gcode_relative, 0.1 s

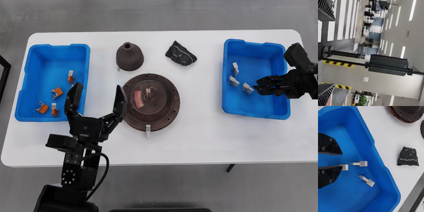R 527 -355 109, 36 44 -82, 77 -64 0, 21. L 448 152 315, 98 -15 13, -16 -97 15, 104. Camera 147 5 864, 38 -1 -93, -1 -100 0

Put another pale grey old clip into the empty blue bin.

T1 G91 G1 X0.6 Y-0.2 Z2.3 A0.0 B0.0 C0.0 S21.2
